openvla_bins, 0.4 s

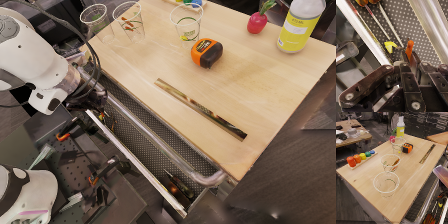R -225 -8 630, 18 37 91, 96 -28 -7, 9. Camera 451, -20 -46 -86

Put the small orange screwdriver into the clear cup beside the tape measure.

133 132 126 128 128 128 0
